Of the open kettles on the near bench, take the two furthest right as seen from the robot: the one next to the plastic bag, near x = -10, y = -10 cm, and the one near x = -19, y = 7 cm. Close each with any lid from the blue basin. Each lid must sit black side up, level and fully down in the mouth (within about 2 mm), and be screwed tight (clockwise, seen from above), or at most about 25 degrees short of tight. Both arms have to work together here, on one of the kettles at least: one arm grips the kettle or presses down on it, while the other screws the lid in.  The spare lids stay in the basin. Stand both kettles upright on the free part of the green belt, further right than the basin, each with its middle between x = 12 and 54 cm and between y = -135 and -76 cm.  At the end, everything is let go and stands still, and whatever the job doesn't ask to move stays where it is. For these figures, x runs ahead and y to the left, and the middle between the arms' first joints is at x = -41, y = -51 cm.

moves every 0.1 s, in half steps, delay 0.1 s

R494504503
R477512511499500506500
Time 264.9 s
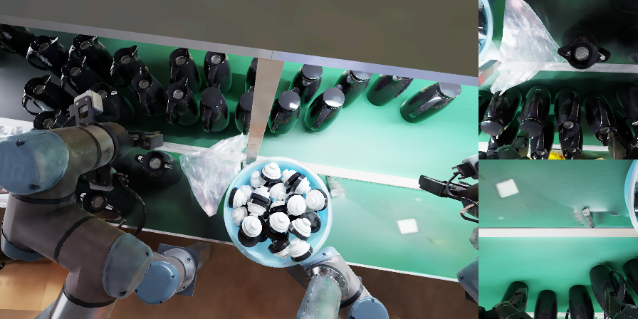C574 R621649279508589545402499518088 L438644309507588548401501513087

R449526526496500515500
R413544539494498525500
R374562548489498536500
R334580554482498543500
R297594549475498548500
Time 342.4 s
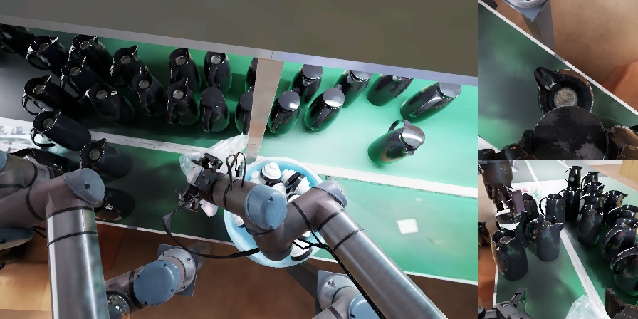C574 R457670287433567533543499590088 L376690279500600500410499455078

R304578456503490506500
R288592433503490506500
R290600415503490508500
R289608399501490508500
R338586416501492506500
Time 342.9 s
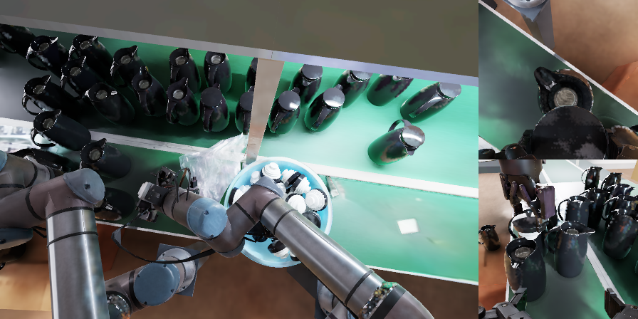C574 R425683279430565530538499592088 L376690279500600500410499455078

R356582414501492506500
R384572422501494506500
R408556436501494504500
R437538455
R462522473
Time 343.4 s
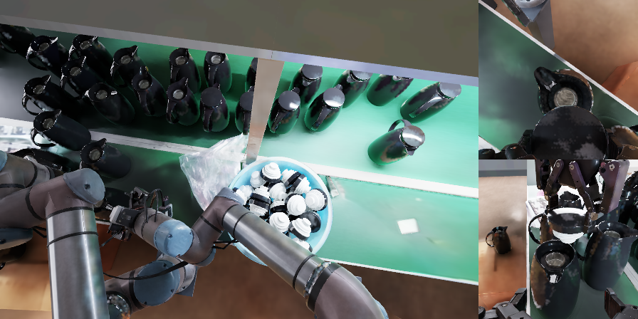C574 R404696266427563527534500594088 L376690279500600500410499455078

R480510487
R489504495
R496500499
hold
R502496502
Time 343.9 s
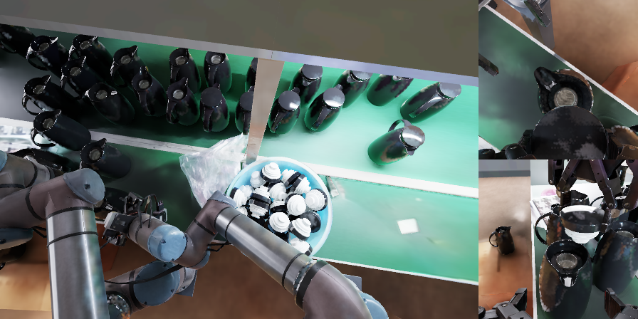C574 R400698263426562526533500594088 L376690279500600500410499455078

R503498504
R503498504
R503498504
R502498502
R502498502
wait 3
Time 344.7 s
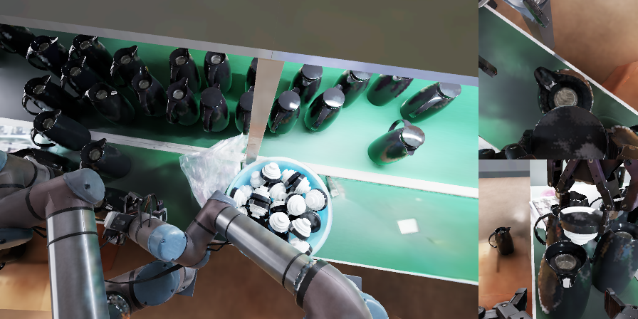C574 R400698264426562526534500594088 L376690279500600500410499455078

hold
hold
R494506501500502500488 L503504493500496500490
R486512504500502500488 L506510485500494500490
R480516505500502500476 L509514478500490500490
R475520506500502502476 L512518474500488500490
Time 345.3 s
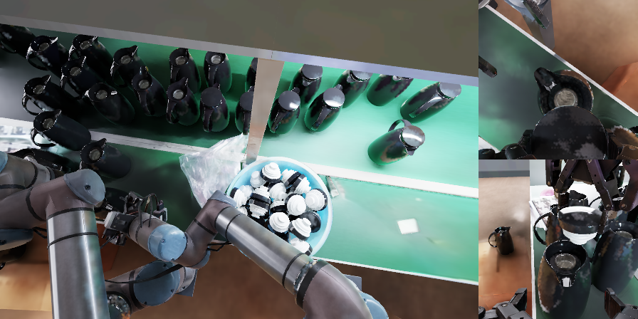C574 R400698264426562527534500594085 L376691278500600500411499455078

R473522508500502502470 L512520472500486500490
R473522508500504502477 L514520470500486500490
R479518507500502500482 L511516478500488500490
R480516505500502500489 L509516478500488500490
R482514505500502500494 L509516480500490498490
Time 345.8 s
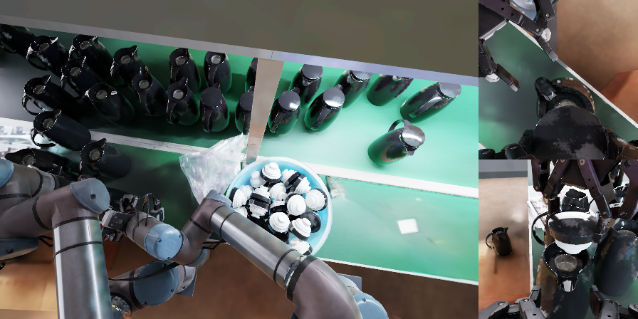C574 R397701265426562527535500594055 L378693274499600500414499449078

R484512504 L508514483500490498490
R484512504 L508516485500490498490
R484510504 L506518487500490500490
R484510504 L505520489500490500490
R488508504 L503518492500492500490
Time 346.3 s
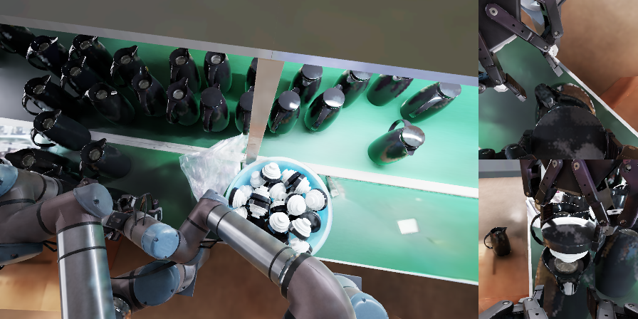C574 R394703266427562528536500593052 L379696272500600500417500444078

R488508504 L501518496500492500490
R490508503 L502516498500494500490
R490508501 L500516498500494500490
R490506501 L500516498500494500490
R490506501 L500516500
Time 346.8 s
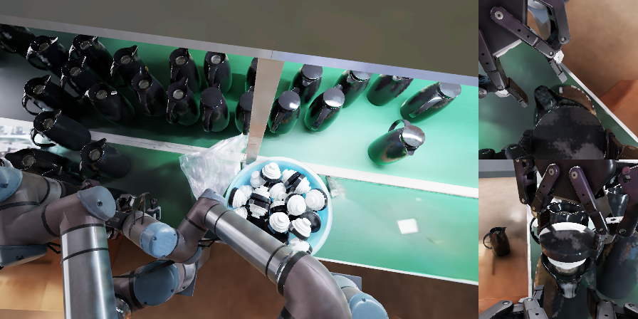C574 R393704266427562528536500593052 L379698271500600500419500441078

R490506501 L500514500
R490506503 L500512500
R490508503 L500510500
R490508503 L500508500
R490508501 L500508500
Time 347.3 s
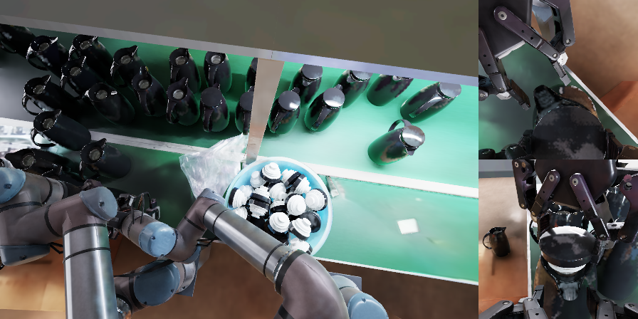C574 R392705267427562528536500593052 L379700271500600500420500440078

R492506501 L500506498
R492504501500500500460 L500508498
R494502501500500500460 L500508498
R496502501500500500460 L500510498
R496502501 L500508500
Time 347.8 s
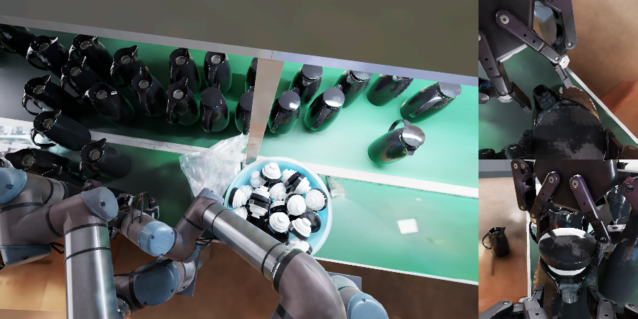C574 R391705267427562528536500593048 L379701271500600500420500440078

R498504498500500500468 L500508500500514500490
R498502498500500500481 L502508500500530500490
R498502498500500500481 L502508500500546500490
R498502498500500500481 L502508500500556500490
L502508500500562500490
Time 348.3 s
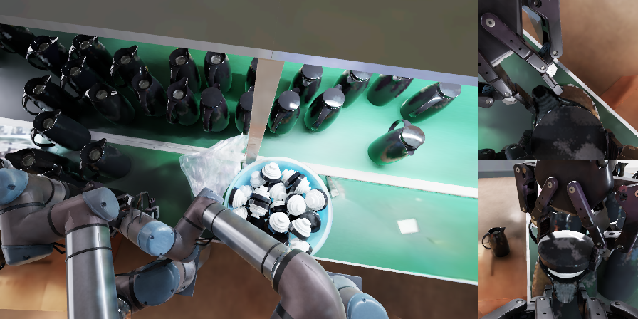C574 R391705267427562528536500593031 L379702271500600500415500448078

L502508500500566498490
L502506500500570498490
L502504500500574498490
L502504500500576498490
L502502500500578500490
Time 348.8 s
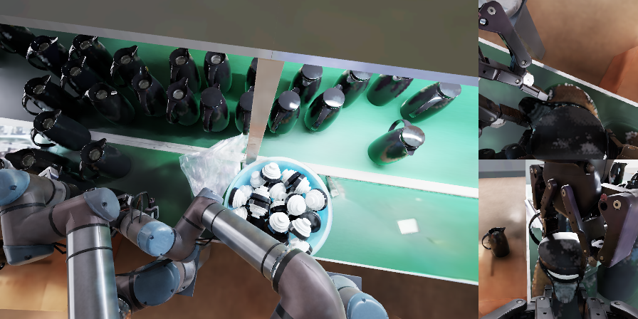C574 R391705267427562528536500593031 L379702271500600500402500480078

L502502500500578500490
L502502500500580500490
L502502500498580500490
L502502500498580500490
L502502498498580500490
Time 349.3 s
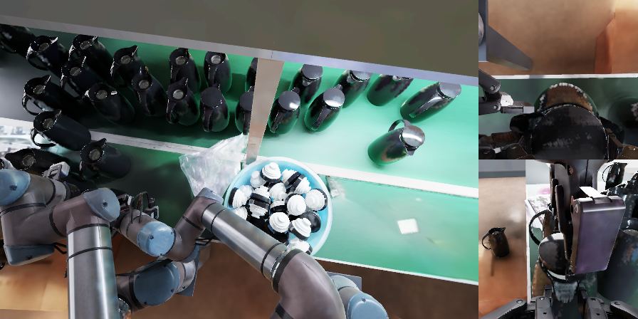C574 R391705267426562528536500593031 L379703271500600500402500521078

R500504500 L502500500500580500490
R502504500 L502500500500580500490
R502504500 L502500500500580500490
R502504500 L502500500500580500490
R502504500 L502500500500580500490
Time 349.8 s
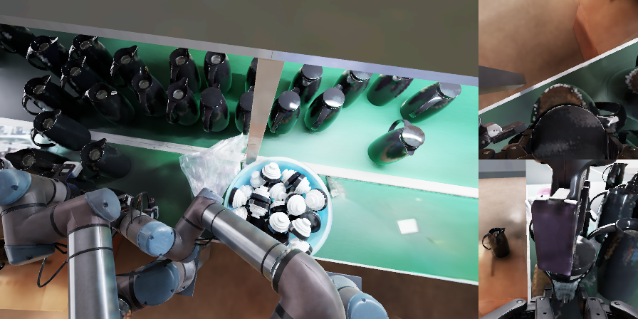C574 R391705267426562528536500593031 L379703271500600500419500559078

R502504500 L502500500500580498490
R502504500 L502500500500580498490
R502504500 L502500500500574498490
R502504500 L500500500500568500490
R502504500 L500500500500562500490
